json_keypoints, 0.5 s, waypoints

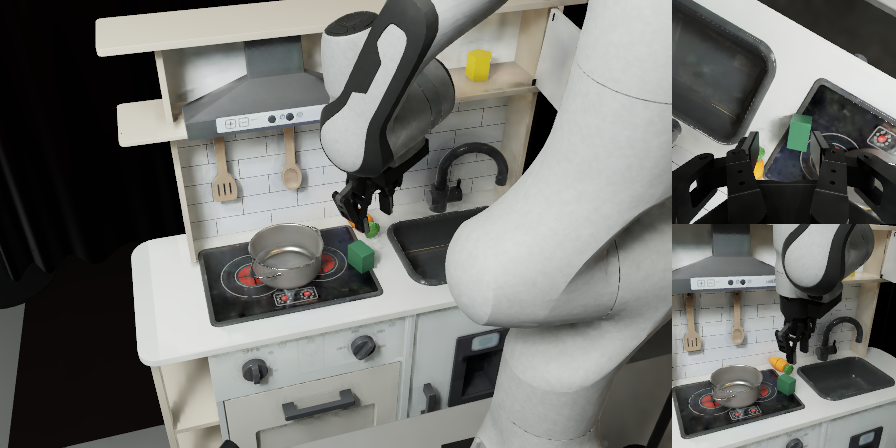R 412 64 120, 11 -15 -98, -48 86 -19, 45. Camera -401 340 738, 78 -20 -60, -26 -97 -1
{"arm": {"points": [399.1, 82.4, 237.3, 428.0, 36.1, 125.7, 396.9, 91.7, 113.4]}}

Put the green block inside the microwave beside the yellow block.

{"arm": {"points": [403.4, 72.4, 197.3, 427.9, 45.9, 78.3, 408.0, 107.8, 78.2]}}
